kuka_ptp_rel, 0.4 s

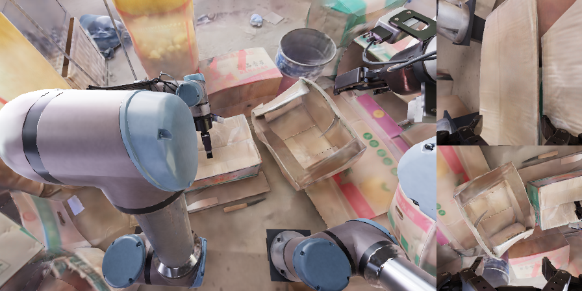R joints -72 -54 -111 -78 83 18, 374 -305 616, 48 2 -88, 0 100 2, 88. L joints -92 -115 -106 -92 80 79, 369 58 233, -67 -16 -73, 71 17 -69, 88. Camera 75 0 941, 43 2 -90, 2 -100 -2

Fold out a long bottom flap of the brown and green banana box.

L: PTP_REL {A1 -0.11, A2 1.67, A3 -0.03, A4 -1.61, A5 -0.07, A6 -0.08}
L: GRIP(87.6)
